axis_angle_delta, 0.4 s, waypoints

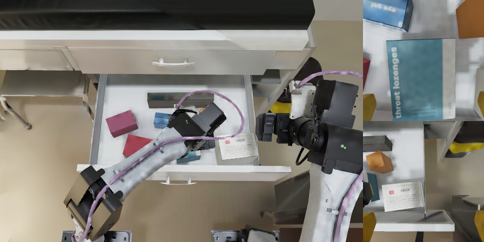R 276 -274 311, 48 1 -88, 0 -100 -1, 94. L 300 -51 109, 26 1 -96, 13 -99 3, 94. Camera 48 -24 920, 36 -1 -93, 0 -100 1

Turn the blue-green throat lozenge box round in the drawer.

left position: 0.3 0.2 -5.8; rotation: 0.73 0.67 -0.11 1.1
